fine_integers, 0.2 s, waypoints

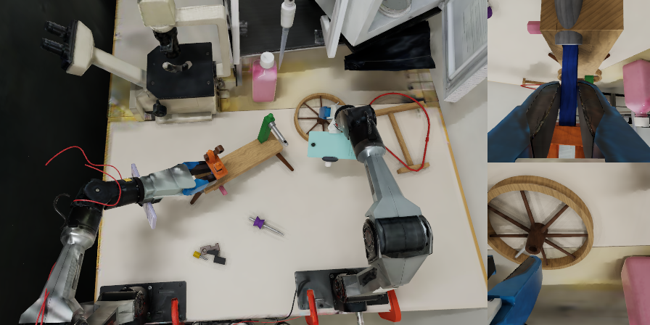R 484 -306 90, 41 -8 -91, 12 99 -3, 43. L 307 49 158, 30 -71 -64, 91 42 -5, 16. Camera 46 -24 984, 32 -1 -95, -7 -100 -1
48356,-30628,9031,1586,27045,-742,4274,30701,4902,15758,12414,19904,-6412,1556

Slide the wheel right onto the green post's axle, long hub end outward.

48691,-29739,9335,916,27142,-388,4392,30689,4878,15767,12419,19899,-6416,0
